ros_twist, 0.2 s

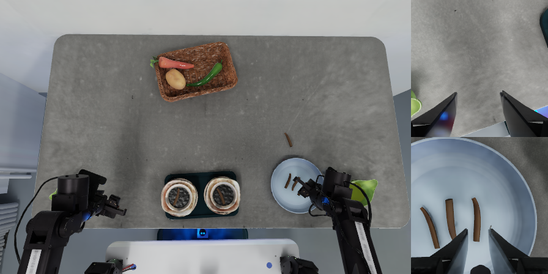R 251 -373 52, 13 -11 -99, -65 -76 0, 20. L 251 280 144, 16 -7 -98, -35 -94 0, 44. Camera 303 -6 853, 18 -1 -98, -1 -100 1

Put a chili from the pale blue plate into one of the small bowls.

right_twist: {linear: {x: 0.000, y: 0.006, z: 0.003}, angular: {x: 0.00, y: 0.00, z: 0.00}}
right_gripper: {position: 0.021}
left_twist: {linear: {x: 0.000, y: 0.000, z: 0.000}, angular: {x: 0.00, y: 0.00, z: 0.00}}
left_gripper: {position: 0.045}
